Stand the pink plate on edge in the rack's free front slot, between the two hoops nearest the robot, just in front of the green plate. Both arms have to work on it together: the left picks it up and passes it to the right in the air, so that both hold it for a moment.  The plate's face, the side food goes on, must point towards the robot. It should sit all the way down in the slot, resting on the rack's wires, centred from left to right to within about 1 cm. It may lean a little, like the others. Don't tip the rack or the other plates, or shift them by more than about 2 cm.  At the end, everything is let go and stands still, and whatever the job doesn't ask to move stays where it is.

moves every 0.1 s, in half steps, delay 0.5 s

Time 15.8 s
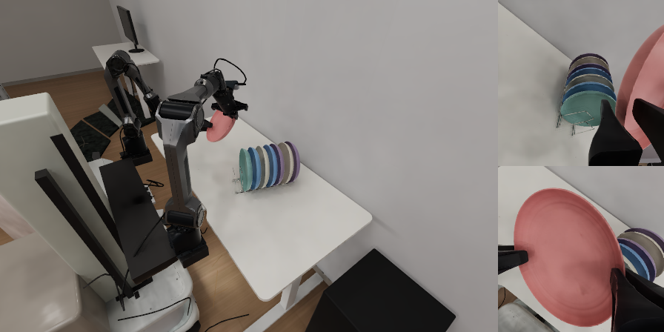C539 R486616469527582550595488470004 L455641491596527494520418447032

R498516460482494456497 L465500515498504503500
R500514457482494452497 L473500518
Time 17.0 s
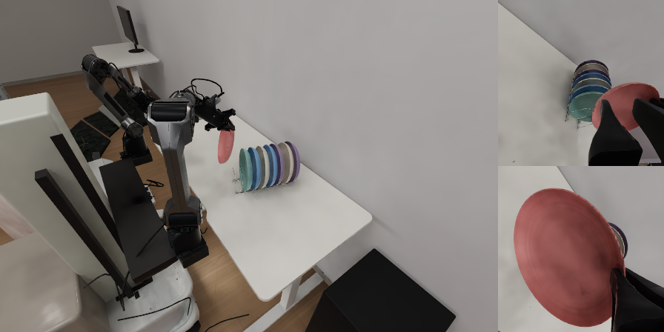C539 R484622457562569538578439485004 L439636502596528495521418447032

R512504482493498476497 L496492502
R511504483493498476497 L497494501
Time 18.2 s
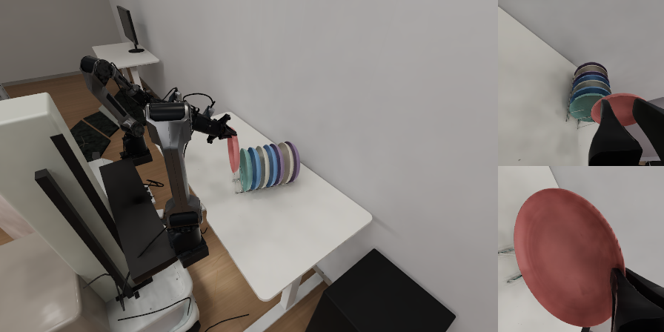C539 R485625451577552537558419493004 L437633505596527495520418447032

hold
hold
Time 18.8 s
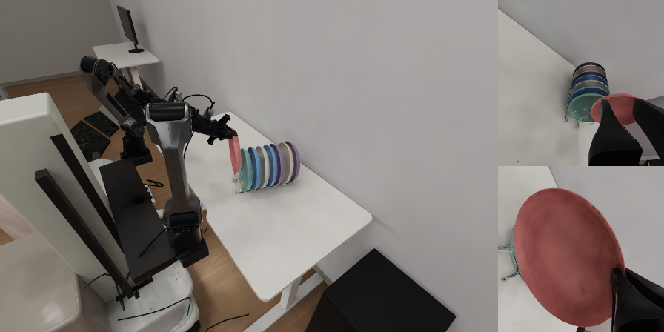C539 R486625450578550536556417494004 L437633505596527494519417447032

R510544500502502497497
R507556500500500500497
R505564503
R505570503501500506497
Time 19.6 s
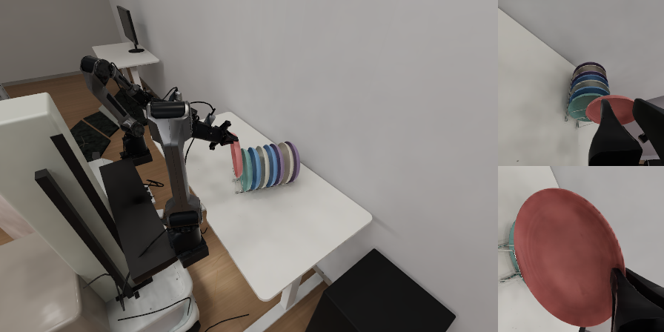C539 R487633450580548536554416494004 L437633505596527494520417447032

R506544499
R504534501
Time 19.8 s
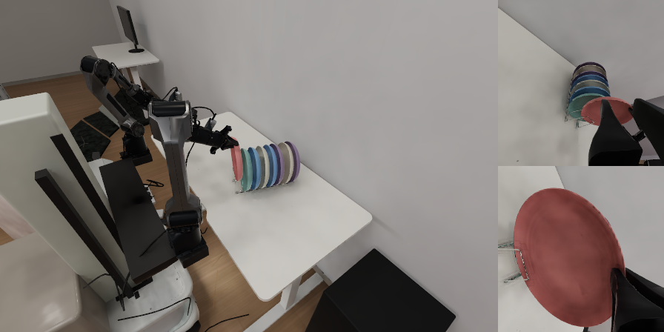C539 R487639450579549536555416494004 L437633505596527494520417447032

R504530501
R506526499
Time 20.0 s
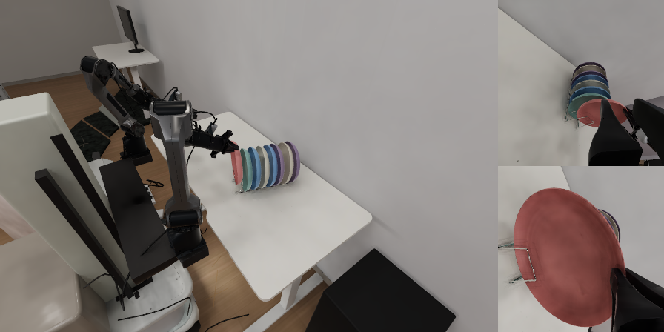C539 R487642450579550536555417494004 L437633505596527494520417447032

R505526496
R505524496499502504497
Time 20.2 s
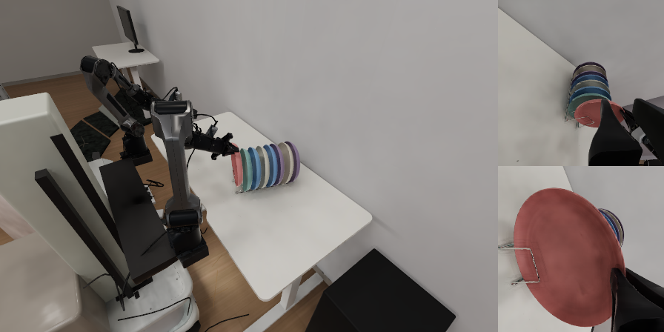C539 R487645450578550536556417494004 L437633505596527494520417447032

R505524496
R504522498
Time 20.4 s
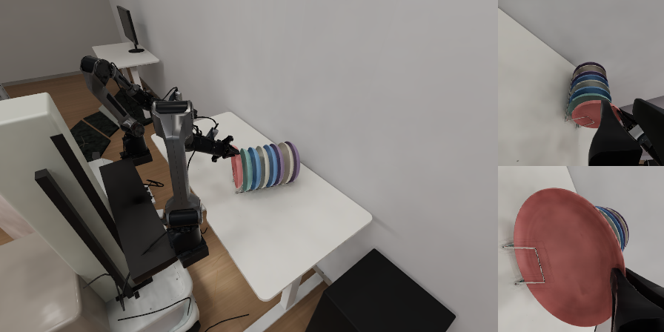C539 R487648450578551536556418494004 L437633505596527494520417447032

R504522498
R505516496
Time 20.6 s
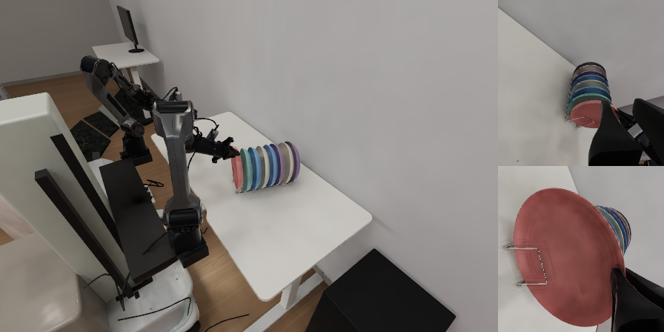C539 R488649450578551536556418494004 L437633505596527494520417447032

R505510496
R505506496
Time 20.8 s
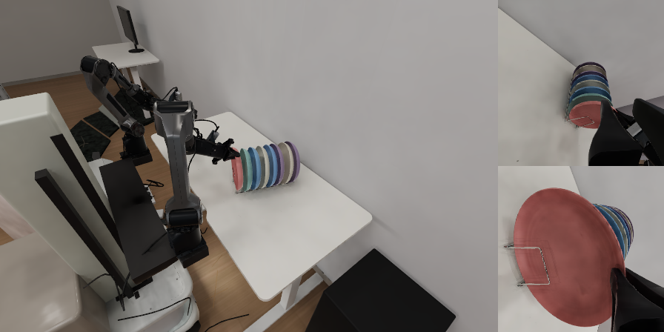C539 R488651450578551536557418494004 L437633505596527494520417447032

R503506495
R503506495
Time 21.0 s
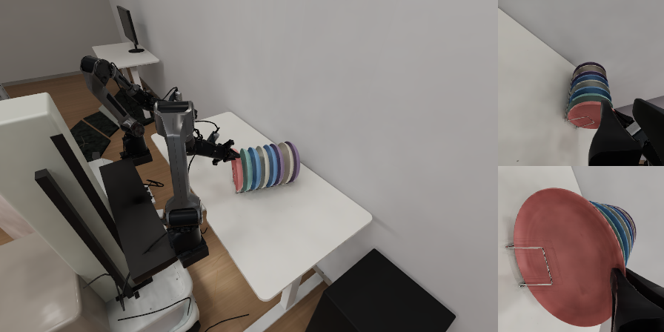C539 R488652451578551536557418494004 L437633505596527494520417447032

R503506495
R502504497
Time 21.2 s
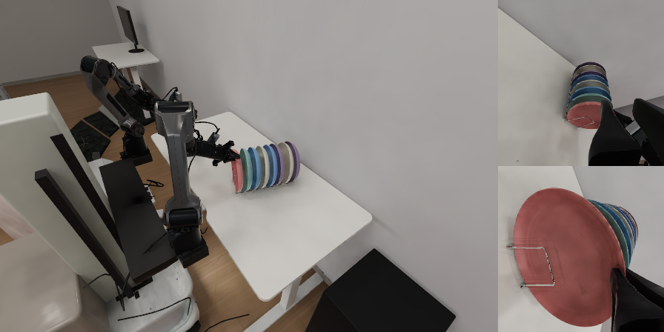C539 R488653451578551536557418494004 L437633505596527494520417447032

R501504498
hold
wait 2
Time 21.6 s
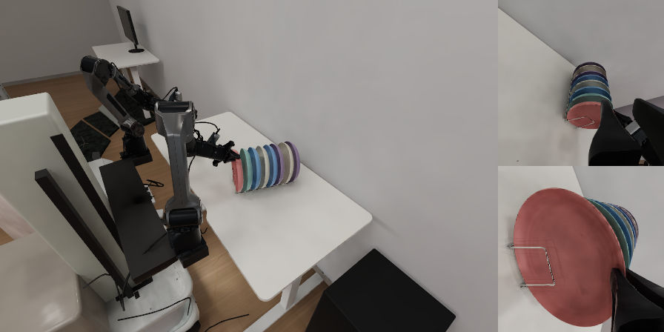C539 R488653450578552536557418494004 L437633505596527494520417447032

R501502498499500502523
R501500498499500502523
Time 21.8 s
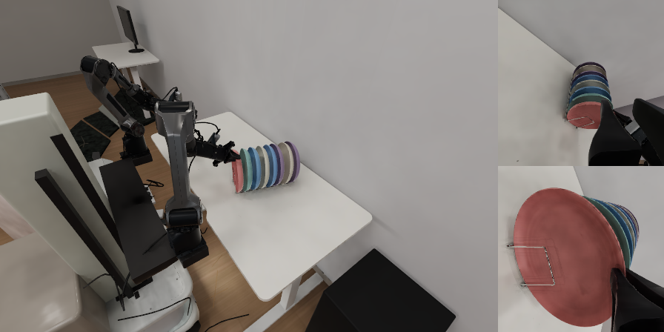C539 R488653450578552536558418494004 L437633505596527494520417447032

R500500500499500502516
hold
hold
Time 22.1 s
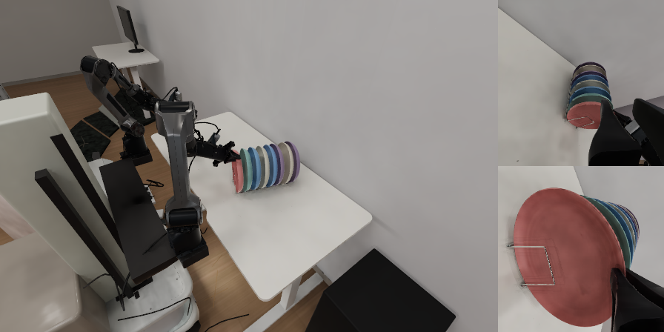C539 R488653450578552536558418494004 L437633505596527494520417447032

hold
hold
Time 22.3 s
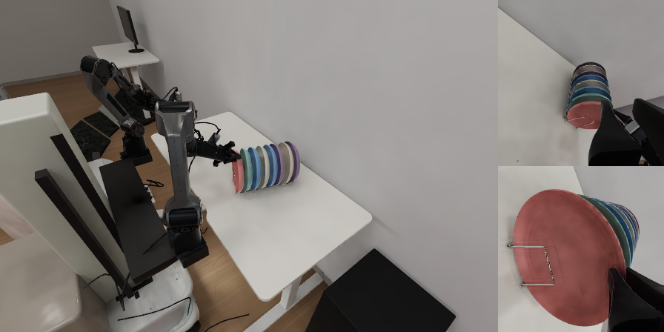C539 R489653450578552536558419493025 L437633505596527494520417447032

hold
hold
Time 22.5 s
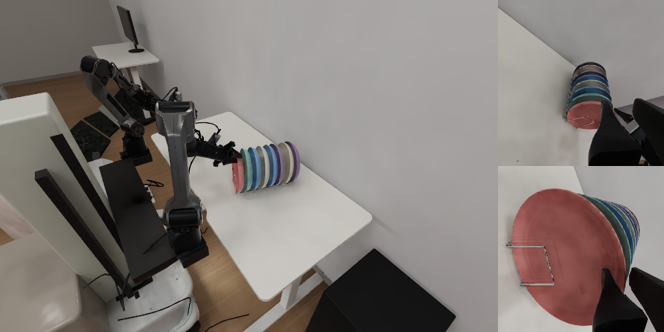C539 R489654450577552536558419494026 L437633505596527494520417447032

R494492498
R486488495
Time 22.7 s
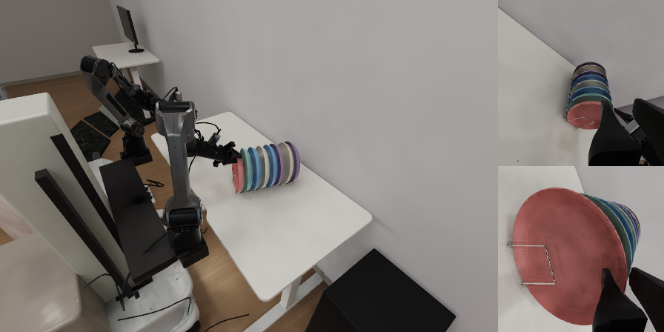C539 R488654450577553535558419494026 L437633505596527494520417447032

R470470484
R455452474
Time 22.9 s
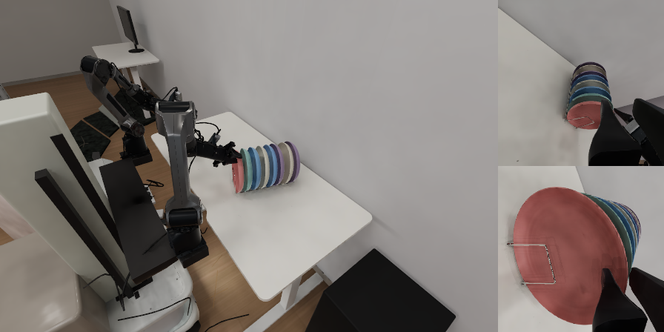C539 R488654450577553535558419495026 L437633505596527494520417447032

R459426460501500496500
R471410451502500494500
R487422455500500493500
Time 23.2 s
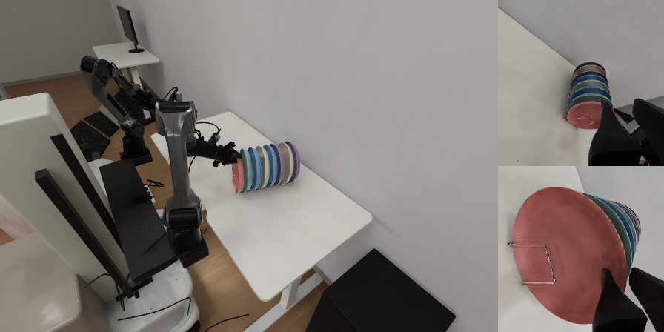C539 R488653450577553535559419494026 L437633505596527494520417447032

R494440462500502493500
R498468474
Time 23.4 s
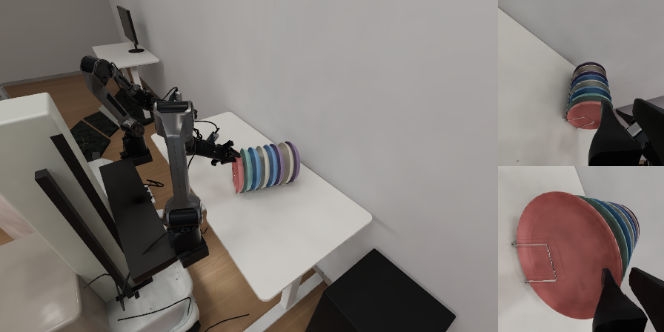C539 R484650449576554536560420493026 L437633505596527494520417447032

R499486484
R501496491
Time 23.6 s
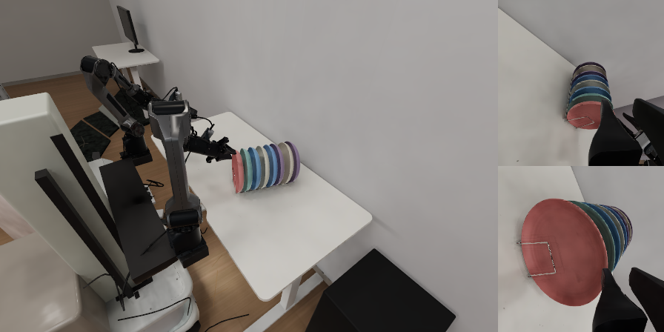C539 R481643446576553537559420493026 L437633505596527494520417447032

R500498493
R502498494
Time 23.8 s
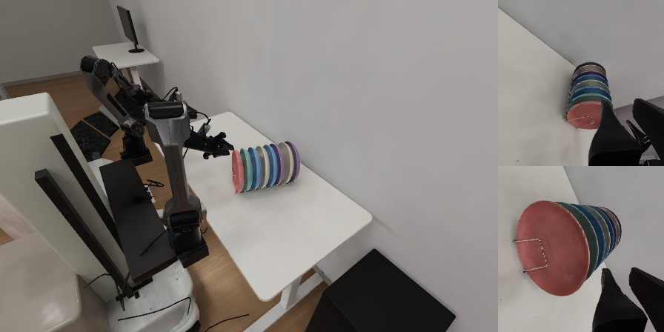C539 R481637443577551538558419492026 L437633505596527494520417447032

R502498494
R501500496
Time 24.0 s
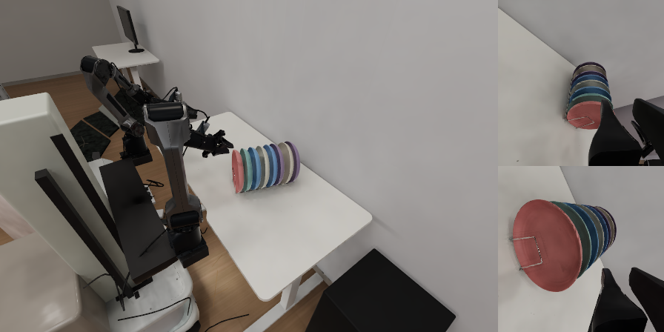C539 R480635442578551537558419491026 L437633505596527494520417447032

hold
hold
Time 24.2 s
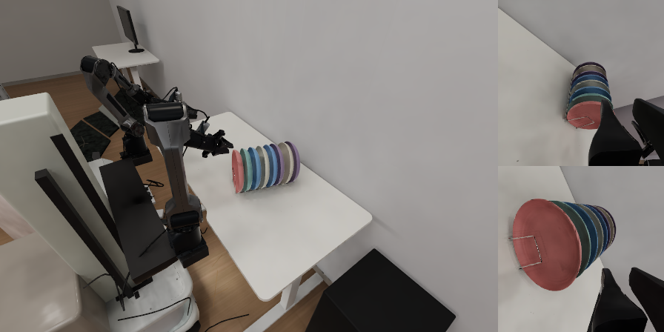C539 R480635442578551537557419492026 L437633505596527494520417447032

hold
hold
hold
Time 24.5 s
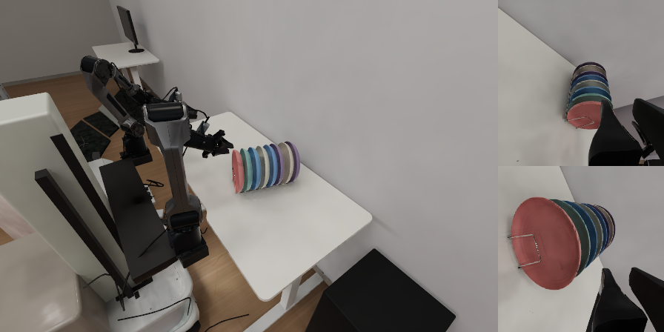C539 R480635441578551537557418492026 L437633505596527494520417447032

hold
hold
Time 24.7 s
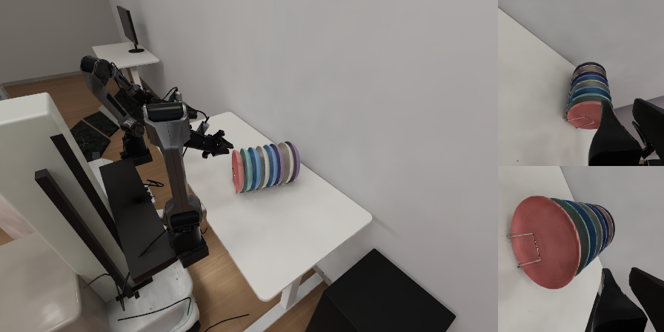C539 R480635441578550536556418492026 L437633505596527494520417447032

hold
hold
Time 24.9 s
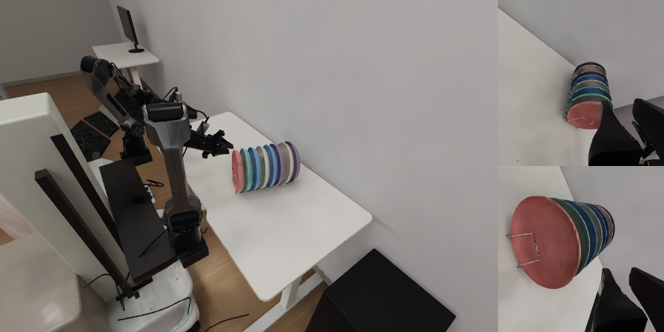C539 R480635441578550536556418492026 L437633505596527494520417447032

hold
hold
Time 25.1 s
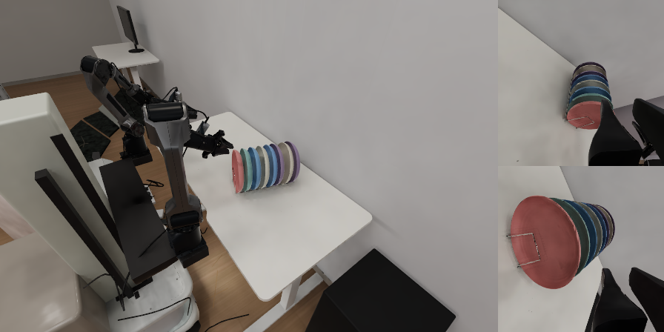C539 R480635441578550536556418492026 L437633505596527494520417447032

hold
hold
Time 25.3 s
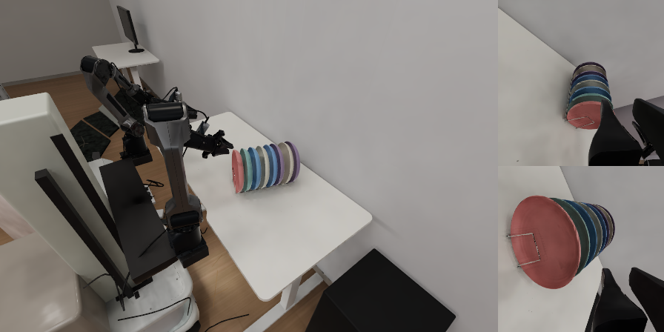C539 R480635441578550536556418492026 L437633505596527494520417447032

hold
hold
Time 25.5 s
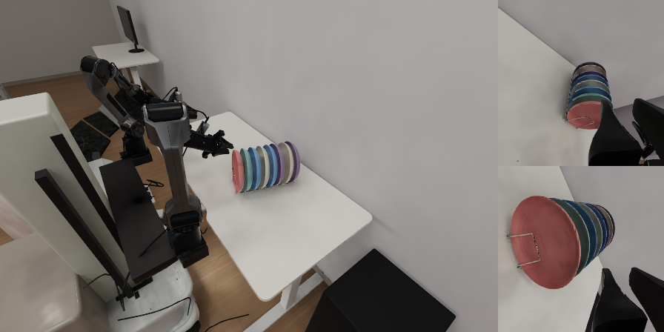C539 R480635441578550536557418492026 L437633505596527494520417447032

done
